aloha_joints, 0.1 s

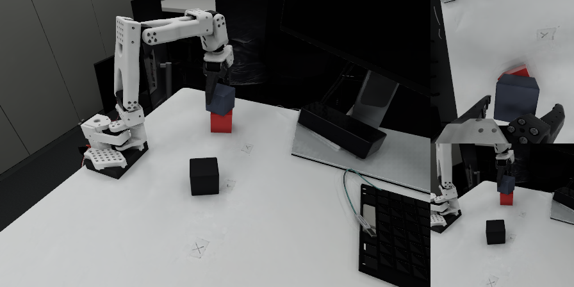R joints -58 15 -14 78 -150, 135 206 90, 11 18 -98, -8 -98 -19, 77. Camera 326 -288 353, -31 72 -62, 92 39 -1
[-1.007, 0.259, -0.251, 1.353, -2.625, 0.68]

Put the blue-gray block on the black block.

[-0.990, 0.207, -0.186, 1.340, -2.624, 0.68]
